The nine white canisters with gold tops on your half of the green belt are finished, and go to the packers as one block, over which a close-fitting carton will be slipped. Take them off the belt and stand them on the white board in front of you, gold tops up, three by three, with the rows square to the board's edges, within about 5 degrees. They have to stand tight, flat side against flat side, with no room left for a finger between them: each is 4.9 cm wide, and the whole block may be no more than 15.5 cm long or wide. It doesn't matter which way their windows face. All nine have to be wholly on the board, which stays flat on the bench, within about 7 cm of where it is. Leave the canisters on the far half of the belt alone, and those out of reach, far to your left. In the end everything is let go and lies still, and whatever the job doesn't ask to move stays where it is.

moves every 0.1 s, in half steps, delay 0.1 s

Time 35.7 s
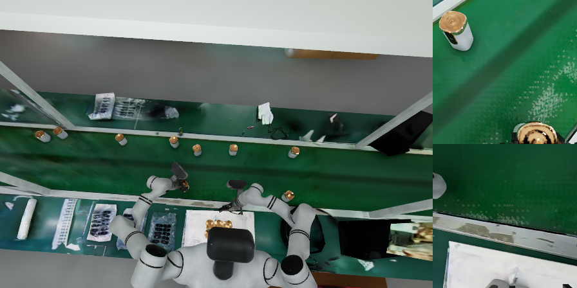C566 R526822294469595491594532513063e594738271 L464824326528594520558500418049e416745265

R640502519513480489500 L592502418500552500490
R638502519515480489500 L592502418500554498490
R638502519517478491500 L592502418500552498490
R638502519517476491500 L594502418500550498490
R638502519517478491500e555480439 L592500422500544500490
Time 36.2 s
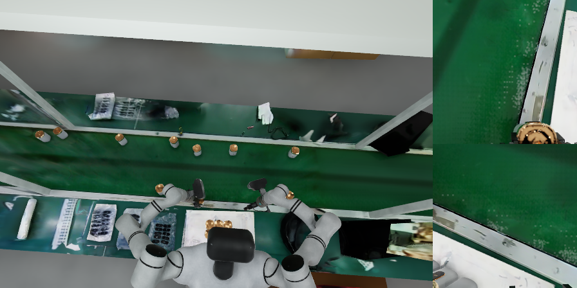C566 R561823299479598499590520539063e612731261 L488825304534594504513500401049e421748266

R636500519517478493500e549482436 L590500426500536500490e553526510
R640504515517478493500 L572498444500520498490e544526496
R640502515518480495500 L551498460500506498490
R638500515516482497500 L523500482
R638500515514482497500 L507500493
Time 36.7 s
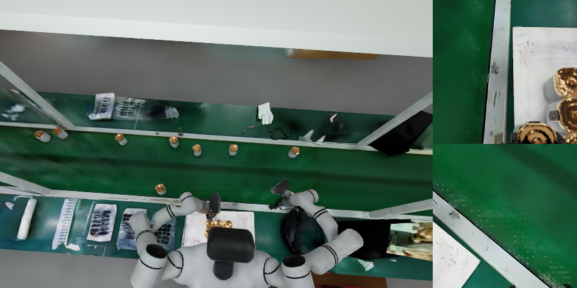C566 R596823304482598511578507563063e622725249 L503825291534594498497499400049e429752267

R634502515514484499500
R628502516512486499500
R595502510508492499500
R561500509506496502500
R525500506
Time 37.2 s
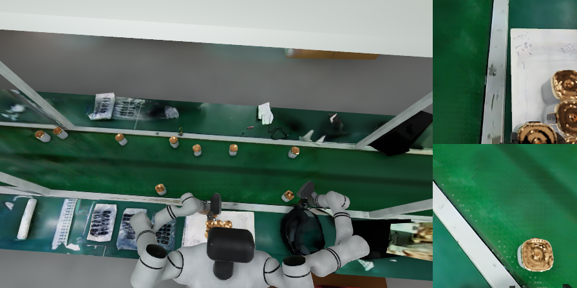C566 R624823307482597518568499573063e624724245 L503825291534594499497500400049e429752267

R504500502
R494500502
hold
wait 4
R483504515 L510510499
R466510531 L520522500
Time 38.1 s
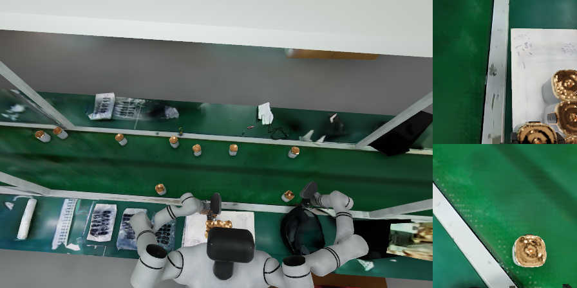C566 R624823308481597518569500573063e622725248 L503826292534594499498500400049e430753267

R455520542 L528524498
R453528542 L530520498
R466530529 L528514496
R479530516 L526508496
R492532505 L518502499e505492516
